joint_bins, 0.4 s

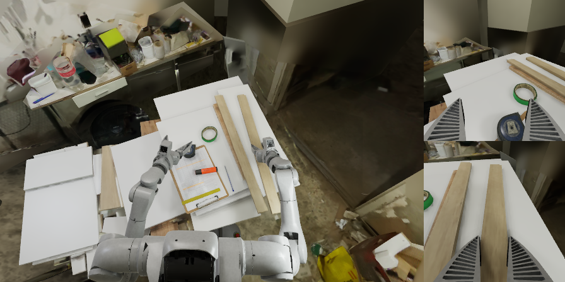R joints -70 -25 6 -116 19 -67 13, 612 -295 40, 73 16 -67, 21 -98 0, 50. L joints 82 9 7 -140 -8 63 -1, 575 119 140, 87 -23 -44, -26 -97 0, 118. Camera -87 -45 1257, 51 0 -86, 2 -100 1

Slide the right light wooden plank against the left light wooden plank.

128 122 121 127 129 133 134 84 128 128 128 128 128 128 128 255
